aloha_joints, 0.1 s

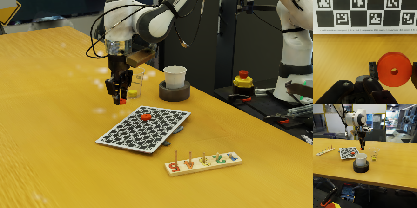R joints -8 38 5 -93 -5 131 48, 695 -49 66, 1 0 -100, 75 66 1, 37. Camera 1057 1198 614, -34 -85 -40, -93 37 0
[-0.141, 0.661, 0.083, -1.616, -0.090, 2.292, 0.830, 0.44]

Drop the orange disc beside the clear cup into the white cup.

[-0.182, 0.470, 0.091, -1.832, -0.067, 2.311, 0.792, 0.00]
